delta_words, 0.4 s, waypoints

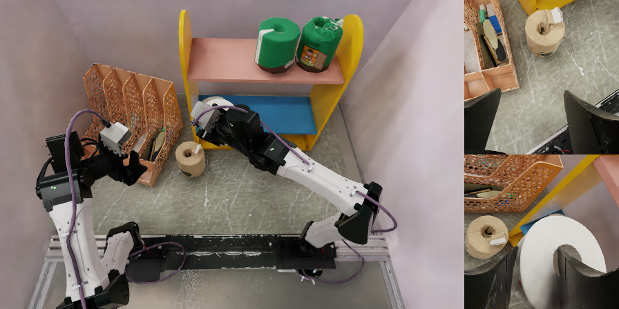R -49 595 470, -69 28 67, 48 -52 71, 45. L -267 648 363, 48 52 71, 84 -2 -55, 75. Camera 946, 3 86 52, 100 -3 0

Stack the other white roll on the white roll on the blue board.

R left 2 up 17 away 2 tipaway 2 ccw 1 tipleft 2 close 44 L right 0 tipaway 0 open 1
